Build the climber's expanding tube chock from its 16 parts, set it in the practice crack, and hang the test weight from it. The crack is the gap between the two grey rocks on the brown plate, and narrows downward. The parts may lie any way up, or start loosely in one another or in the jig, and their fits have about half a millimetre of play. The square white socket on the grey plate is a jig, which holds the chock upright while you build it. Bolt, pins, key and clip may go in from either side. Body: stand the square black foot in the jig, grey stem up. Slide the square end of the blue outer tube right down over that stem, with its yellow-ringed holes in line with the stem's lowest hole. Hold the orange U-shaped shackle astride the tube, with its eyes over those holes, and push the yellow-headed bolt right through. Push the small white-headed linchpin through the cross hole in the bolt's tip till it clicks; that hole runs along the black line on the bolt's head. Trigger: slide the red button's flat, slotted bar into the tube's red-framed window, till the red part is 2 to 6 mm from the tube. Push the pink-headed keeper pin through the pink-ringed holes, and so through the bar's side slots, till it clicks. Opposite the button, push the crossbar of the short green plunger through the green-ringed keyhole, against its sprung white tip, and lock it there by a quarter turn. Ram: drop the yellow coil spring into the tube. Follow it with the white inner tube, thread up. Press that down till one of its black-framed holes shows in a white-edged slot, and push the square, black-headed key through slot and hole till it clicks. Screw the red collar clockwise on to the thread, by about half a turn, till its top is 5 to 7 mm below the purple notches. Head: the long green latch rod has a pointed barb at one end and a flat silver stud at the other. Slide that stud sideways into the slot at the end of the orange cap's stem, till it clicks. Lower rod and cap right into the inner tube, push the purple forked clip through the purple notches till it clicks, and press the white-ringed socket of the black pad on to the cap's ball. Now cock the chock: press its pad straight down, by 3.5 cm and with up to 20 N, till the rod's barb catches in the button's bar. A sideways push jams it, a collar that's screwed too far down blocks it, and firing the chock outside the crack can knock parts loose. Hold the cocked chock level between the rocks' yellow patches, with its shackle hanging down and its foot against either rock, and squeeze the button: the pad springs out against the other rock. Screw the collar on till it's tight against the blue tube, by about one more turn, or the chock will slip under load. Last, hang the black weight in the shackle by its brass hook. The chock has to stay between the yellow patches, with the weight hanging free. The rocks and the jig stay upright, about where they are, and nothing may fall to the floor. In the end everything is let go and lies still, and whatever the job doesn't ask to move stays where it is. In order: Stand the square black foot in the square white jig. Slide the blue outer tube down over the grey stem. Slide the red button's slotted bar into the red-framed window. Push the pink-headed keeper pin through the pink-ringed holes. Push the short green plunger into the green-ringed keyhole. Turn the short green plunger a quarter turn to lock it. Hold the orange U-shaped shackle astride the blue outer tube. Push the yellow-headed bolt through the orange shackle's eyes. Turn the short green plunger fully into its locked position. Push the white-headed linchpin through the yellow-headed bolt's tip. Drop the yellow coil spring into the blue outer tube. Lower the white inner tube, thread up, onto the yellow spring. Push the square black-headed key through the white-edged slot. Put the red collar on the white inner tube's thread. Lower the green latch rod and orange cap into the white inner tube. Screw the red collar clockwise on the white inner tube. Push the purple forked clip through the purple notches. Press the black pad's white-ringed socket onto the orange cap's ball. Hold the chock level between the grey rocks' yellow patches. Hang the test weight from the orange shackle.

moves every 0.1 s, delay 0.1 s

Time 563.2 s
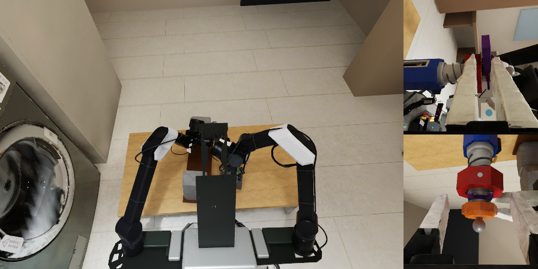C556 R530726372512585552402504517059 L526728388599505484503401488017

L468530513519491517500
L461535513522491521500
L454537510521493524505
L451535505521496525505
L447533501520500526509
